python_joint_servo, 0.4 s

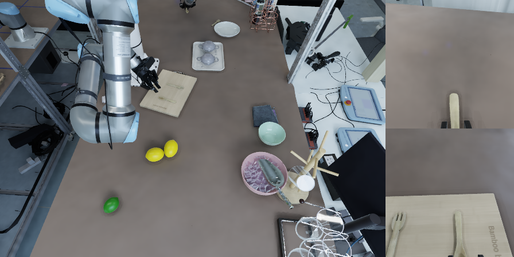R joints -15 -81 129 -119 49 129, 168 -237 92, 56 -19 -81, -31 -95 0, 32. L joints -34 -71 -101 -94 -100 -155, 256 810 19, -18 69 -70, 97 25 0, 22. Camera 413 -1129 1003, -3 57 -82, 100 6 1
right.servo_j([-0.254, -1.410, 2.257, -2.073, 0.859, 2.255])
right.gripper.move(0.032)
left.servo_j([-0.597, -1.240, -1.767, -1.640, -1.752, -2.702])
left.gripper.move(0.022)

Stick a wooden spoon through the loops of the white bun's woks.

left.servo_j([-0.593, -1.247, -1.757, -1.644, -1.754, -2.708])
